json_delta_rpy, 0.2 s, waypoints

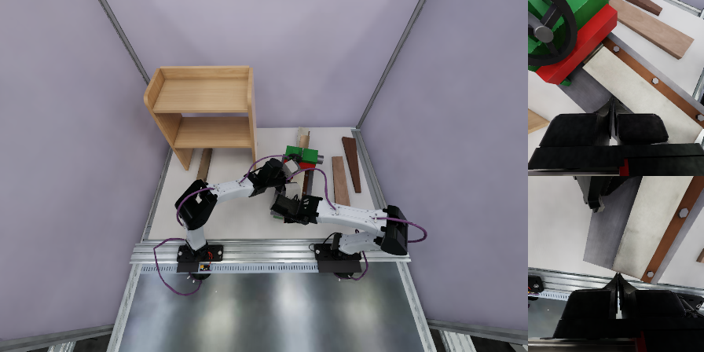R 133 -89 121, 51 9 -86, 11 -99 -4, 0. L 295 -99 114, 39 -74 -55, -88 -47 1, 0. Camera -180 11 964, 52 1 -85, -1 -100 -1

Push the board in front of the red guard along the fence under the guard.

{"right": {"position": {"x": 39.6, "y": -11.1, "z": 3.8}, "rotation": {"roll": -2.7, "pitch": -8.0, "yaw": -4.5}}, "left": {"position": {"x": 9.3, "y": -7.5, "z": 5.6}, "rotation": {"roll": -1.5, "pitch": -1.3, "yaw": -2.2}}}
